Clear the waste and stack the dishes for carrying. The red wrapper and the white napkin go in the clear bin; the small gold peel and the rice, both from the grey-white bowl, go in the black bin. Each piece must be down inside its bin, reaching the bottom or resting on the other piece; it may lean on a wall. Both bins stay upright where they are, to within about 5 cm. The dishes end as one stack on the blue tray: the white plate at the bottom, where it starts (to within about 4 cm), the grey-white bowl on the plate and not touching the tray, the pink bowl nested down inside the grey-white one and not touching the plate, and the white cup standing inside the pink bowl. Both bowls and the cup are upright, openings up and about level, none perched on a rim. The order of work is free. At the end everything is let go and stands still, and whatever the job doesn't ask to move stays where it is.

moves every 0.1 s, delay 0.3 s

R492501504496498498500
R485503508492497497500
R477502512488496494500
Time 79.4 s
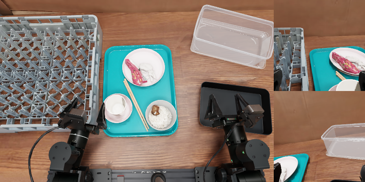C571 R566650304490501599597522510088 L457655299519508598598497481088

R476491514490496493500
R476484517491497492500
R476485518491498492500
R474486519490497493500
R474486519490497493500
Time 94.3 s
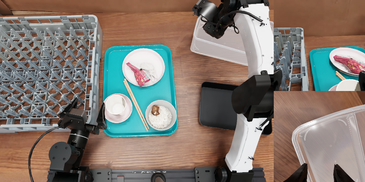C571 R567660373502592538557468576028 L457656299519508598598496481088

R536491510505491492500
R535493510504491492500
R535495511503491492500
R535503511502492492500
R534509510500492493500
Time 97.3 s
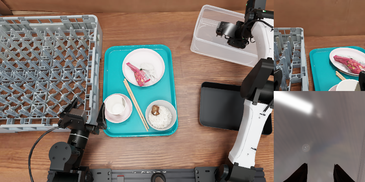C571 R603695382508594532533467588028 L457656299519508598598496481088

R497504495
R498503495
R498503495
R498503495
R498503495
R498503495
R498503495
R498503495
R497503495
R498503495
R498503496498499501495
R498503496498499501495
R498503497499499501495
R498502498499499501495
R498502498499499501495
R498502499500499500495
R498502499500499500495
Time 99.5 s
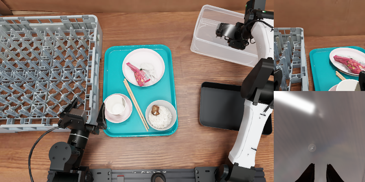C571 R603696381508595530534469589011 L457656299519508598598496481088

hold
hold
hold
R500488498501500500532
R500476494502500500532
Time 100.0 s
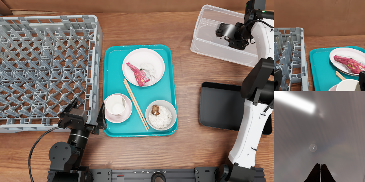C571 R603696381508595530534470589000 L457656299519508598598496481088

R500457493505500500522
R501440494508500499505
R500418500513500498507
R499406502515501498505
R500428502513501498509
R485436504513502499507
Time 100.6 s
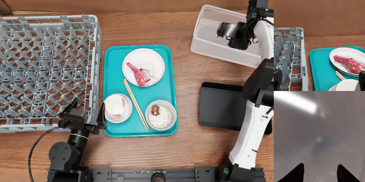C571 R602689378508595530533469589037 L457656299519508598598496481088

R470441502511503500500
R466451498509505503500
R465459497508505504500
R469471492506507505506
R471480488503508505506
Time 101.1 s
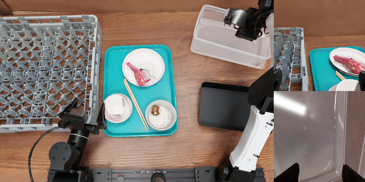C571 R599667378509591540534460585047 L457656299519508598598496481088

R468485486502508506505
R465484487502507506500
R465483487503507505500
R466482487503508505500
R467482487503508505506
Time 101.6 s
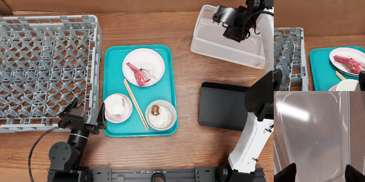C571 R585663373505592539540462583054 L457656299519508598598496481088

R467483487503508505506
R468484487502509506505
R468485487502509506500
R468485486502509506500
R467486485501508506500
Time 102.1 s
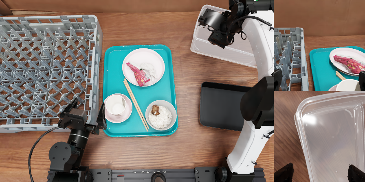C571 R571663367501593536547467582061 L457656299519508598598496481088

R466486485501508505505
R466486484501509505505
R467487483501509505505
R468487483500509505500
R469487484500509505500
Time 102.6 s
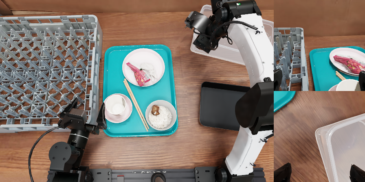C571 R557663362498594533554473580066 L457656299519508598598496481088

R469487485500509504500
R469487484500509504505
R469487484500510504505
R469486485500510504500
R469486486500510504500
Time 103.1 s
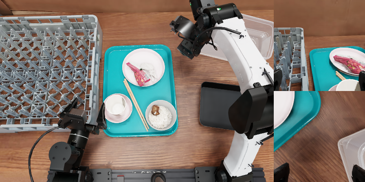C571 R543664356495596529560480577070 L457656299519508598598496481088

R468485488501510504500
R467484490501510504500
R467485492501509504506
R466488493501509504506
R466494492500509504505
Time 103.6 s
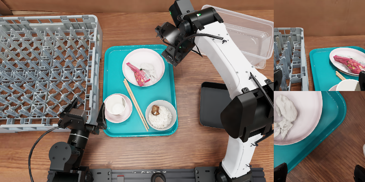C571 R530664348493597522566488574074 L457656299519508598598496481088

R466499491498510504500
R466501491497510504500
R465501491497510504500
R464503491497509504505
R462506490497509504505
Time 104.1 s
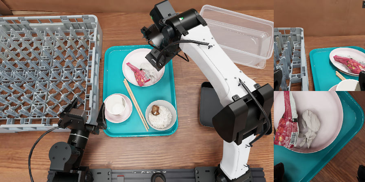C571 R517661342491597520572492569081 L457656299519508598598496481088

R463515493497508504500
R467521495497507504500
R476518499498506504500
R484518501499505503500
R490520500499503501500
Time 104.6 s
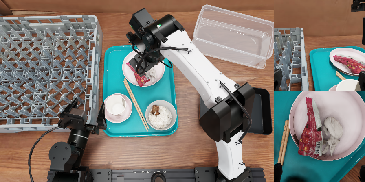C571 R504665337490598516577497564086 L457656299519508598598496481088

R492524498497502500500
R493524496497502499500
R493522497497502500500
R494517497
R498507500500501500500
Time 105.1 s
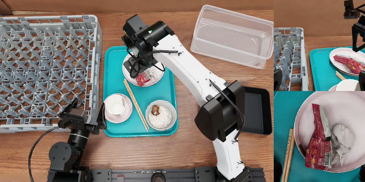C571 R500670337488598516579500561086 L457656299519508598598496481088

R501499503501501500500
R501498503
R500498503
R500498503
R500498503
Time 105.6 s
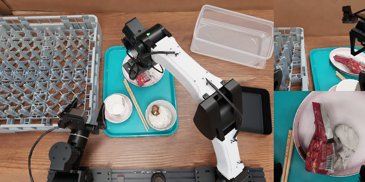C571 R499673337488598515579500561086 L457656299519508598598496481088

R500498503
R499498502
R499498502
R500498503
R500498503
R500498503
R499498502
R499498502
R500498502
R499505502501503497495
R498511501501504494495
R497521501501506490495
R495530501501507487495
R495533503502506488495
R496532506503506490495
R498520508504505493495
R499515509505504496495
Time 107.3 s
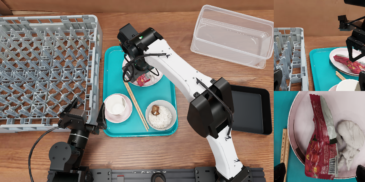C571 R499680336498599513581494558077 L457656299519508598598496481088

R498513509505503498495
R499514506503502498495
R503519501501501496495
R504521500500501496495
R505521499500501496500
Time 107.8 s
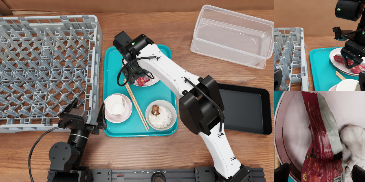C571 R498688337504599515583489555068 L457656299519508598598496481088

R503512501
R503503502501501499500
R502501503
R502501503
R502501502
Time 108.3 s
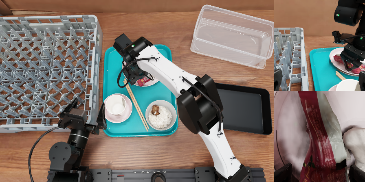C571 R498692337505599514583488555062 L457656299519508598598496481088

R501501502
R501501502
R502501502
R502501502
R501501502
R501501502
R501501502
R501501502
R502501502
R502501502
R502501501
R502500501
R502500501
R502500501501501499495
R502500501501501499495
R502500501501501499495
R502500501501501499495
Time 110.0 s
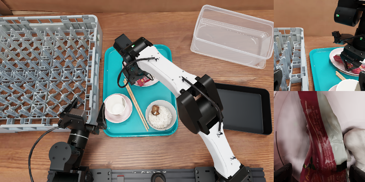C571 R498692338504599515583488555061 L457656299519508598598496481088

R502500502501501499495
R502500501501501499495
R502500501500501499495
R501500501500501499495
R501500501500501500495
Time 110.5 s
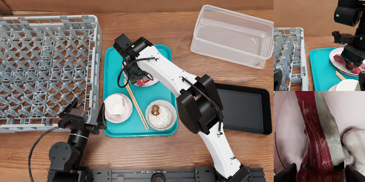C571 R498692338505599515583488555052 L457656299519508598598496481088

R501500501500501500495
R500500500500501499495
R500500500500500499495
R501500501500500500508
hold
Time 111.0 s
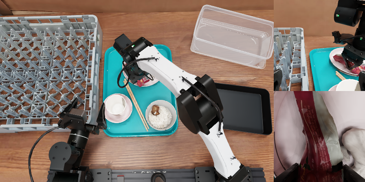C571 R498692338505599515583487555047 L457656299519508598598496481088

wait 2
R498484502502500501500
R497468504503500502500
R497466505503500502500
R496469507503500502500
R498472504501500500500
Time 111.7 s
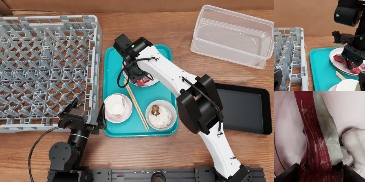C571 R499691338506599514583487555047 L457656299519508598598496481088

R499472503499500499500
R496479505501500501500
R495489504503500502500
R497496502
R499497500
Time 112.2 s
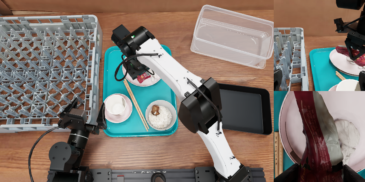C571 R499680337507599513583487555047 L457656299519508598598496481088

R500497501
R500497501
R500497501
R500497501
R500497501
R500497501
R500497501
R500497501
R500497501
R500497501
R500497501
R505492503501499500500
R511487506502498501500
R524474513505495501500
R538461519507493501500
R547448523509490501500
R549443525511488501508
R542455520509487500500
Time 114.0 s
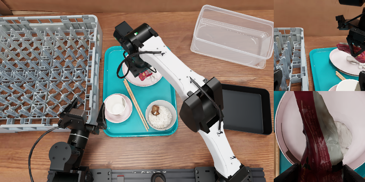C571 R502677340506599515582486555046 L457656299519508598598496481088

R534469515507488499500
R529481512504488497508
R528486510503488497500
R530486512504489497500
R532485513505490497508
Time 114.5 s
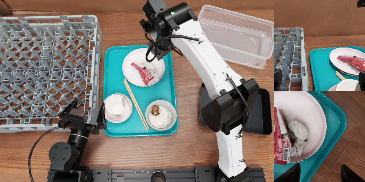C571 R520660350503596527578481560043 L457656299519508598598496481088

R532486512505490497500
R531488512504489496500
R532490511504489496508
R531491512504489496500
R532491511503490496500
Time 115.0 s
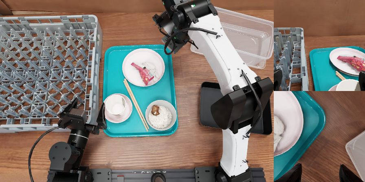C571 R531659356504595531572476565041 L457656299519508598598496481088

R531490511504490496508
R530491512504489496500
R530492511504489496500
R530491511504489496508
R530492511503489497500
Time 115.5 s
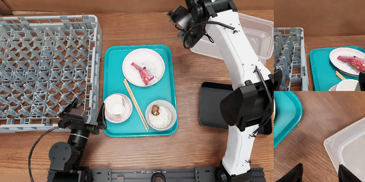C571 R546659363507593535565469570038 L457656299519508598598496481088

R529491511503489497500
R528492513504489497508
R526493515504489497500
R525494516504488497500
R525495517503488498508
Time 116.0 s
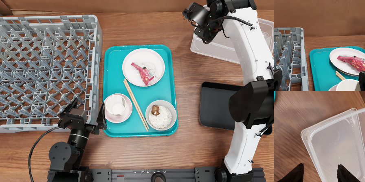C571 R561658369510591540557462573036 L457656299519508598598496481088

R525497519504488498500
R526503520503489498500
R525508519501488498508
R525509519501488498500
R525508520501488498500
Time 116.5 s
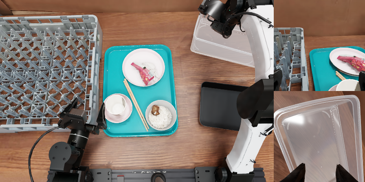C571 R575654375511588547549454575033 L457656299519508598598496481088

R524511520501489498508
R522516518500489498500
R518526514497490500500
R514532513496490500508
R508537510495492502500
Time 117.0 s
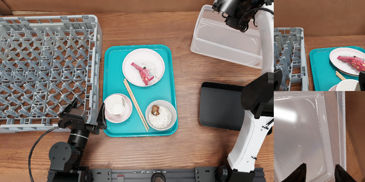C571 R588655382512586550540450577030 L457656299519508598598496481088

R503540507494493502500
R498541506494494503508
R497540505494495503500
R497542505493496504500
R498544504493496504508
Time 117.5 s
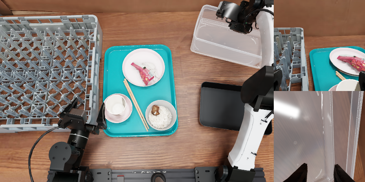C571 R594667384511589545535454582028 L457656299519508598598496481088

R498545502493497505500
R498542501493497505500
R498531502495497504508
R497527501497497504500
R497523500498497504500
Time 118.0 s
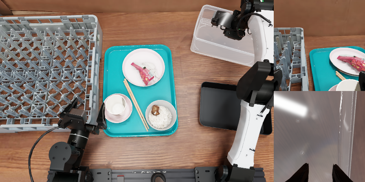C571 R594682385509593537534462586025 L457656299519508598598496481088

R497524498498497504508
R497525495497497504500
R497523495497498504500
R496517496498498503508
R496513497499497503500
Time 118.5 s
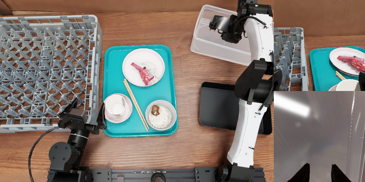C571 R595689386508593535534464587023 L457656299519508598598496481088

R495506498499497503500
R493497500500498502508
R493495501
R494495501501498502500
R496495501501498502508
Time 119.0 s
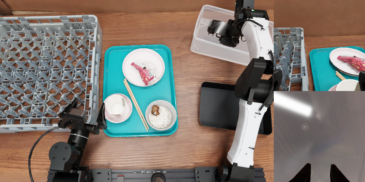C571 R595695385508594533534466588020 L457656299519508598598496481088

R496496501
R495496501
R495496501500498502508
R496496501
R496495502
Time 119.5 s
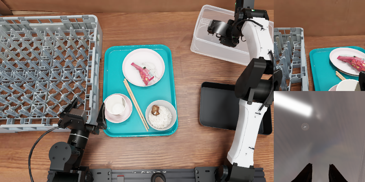C571 R595695385508594533534466588017 L457656299519508598598496481088

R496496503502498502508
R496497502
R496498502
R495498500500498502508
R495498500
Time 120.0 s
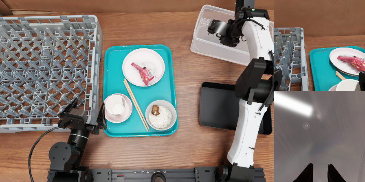C571 R595694385508594533534466588015 L457656299519508598598496481088

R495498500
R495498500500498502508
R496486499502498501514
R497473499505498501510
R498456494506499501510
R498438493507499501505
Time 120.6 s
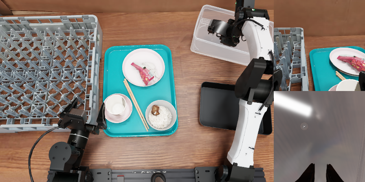C571 R595694385508594533534466588015 L457656299519508598598496481088

R496421496511498500512
R494416498513498500509
R479424496512500501513
R464434493511501502510
R463454492508503504509
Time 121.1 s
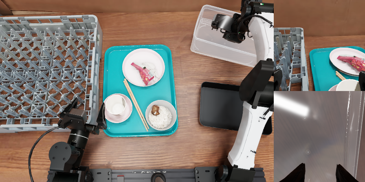C571 R594679383509592538534461586035 L457656299519508598598496481088

R463471491505503506500
R467486488502504507505
R470494485499505507500
R467494482499505507500
R464490482500505506500
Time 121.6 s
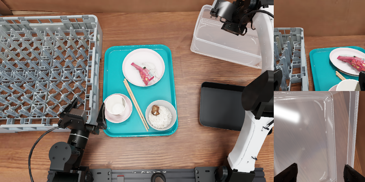C571 R585660380508587548537453580051 L457656299519508598598496481088

R464488482500505506505
R465488483501506506505
R466490482500506506505
R467492481500506506500
R467492482499506507500
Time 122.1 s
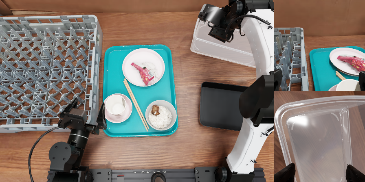C571 R572661373505590543544459580057 L457656299519508598598496481088

R467492482499506507500
R467492481499506506505
R466493478498506506505
R466493478498506506500
R467493479498507506500
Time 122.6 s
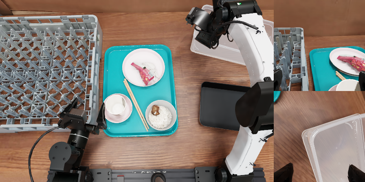C571 R560661367502591541552464578062 L457656299519508598598496481088

R468494479498507505500
R468494478498507505500
R468494478497507505500
R469494478497507505500
R469494479498507504505
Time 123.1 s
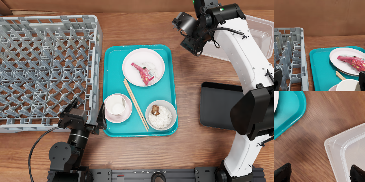C571 R547662360500593537558470576065 L457656299519508598598496481088

R469493480498507504505
R468493479498507504500
R469493480498508504500
R469492481498508505500
R468492482498508505500
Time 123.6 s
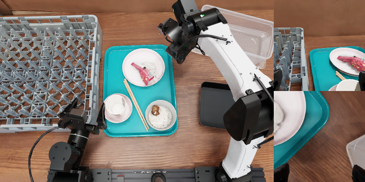C571 R534663352499595532564476573069 L457656299519508598598496481088

R467491484499508505500
R466491485499507505500
R466494485498507505500
R466497485497507504500
R465504486497508504500
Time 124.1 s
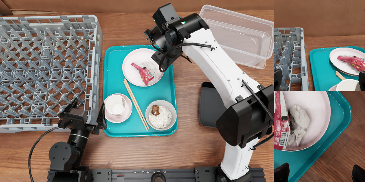C571 R523663344498596527571482569069 L457656299519508598598496481088

R464511487496508503500
R468523489495507502500
R473528493496506502500
R481524497497505502500
R489526497496503500500
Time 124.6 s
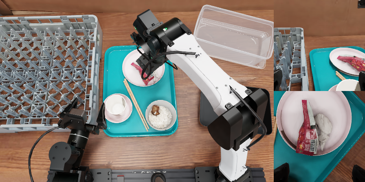C571 R510662337496597525576487563069 L457656299519508598598496481088

R493530496495502499500
R494533496495500498500
R495531494495500498500
R495527494495499498500
R496522494496499498500
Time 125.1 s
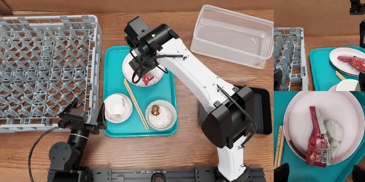C571 R504667337495597525580489559069 L457656299519508598598496481088

R497513497497499499500
R499506498498499500500
R499505499
R498506499
R498506498
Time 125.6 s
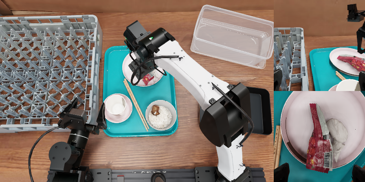C571 R504671337496597523580489559069 L457656299519508598598496481088

R498506498
R498506498
R499506498
R499506498
R499506498
R498505498
R499506498
R499505499
R499505498
R499505499
R497510498499500494500
R495514498501500488500
R493518499503501482500
R491517502505502480500
R494519506507502479495
R497521510508503480495
R503525512507503484495
R506525512506502490500
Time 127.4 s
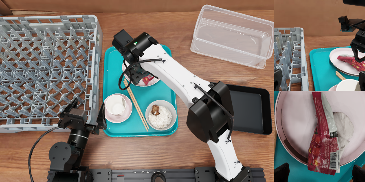C571 R502678335513597522576476560068 L457656299519508598598496481088

R507518510505502494500
R509515508503501495500
R511517506501501495500
R511519505500501496500
R511520504499500496500
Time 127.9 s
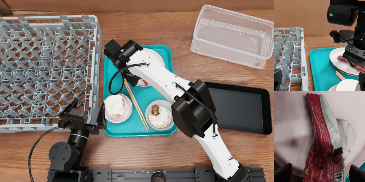C571 R502686338527592528572461557063 L457656299519508598598496481088

R512519503498500496500
R511516503498500496500
R506510502499500497500
R502505500
R501504500
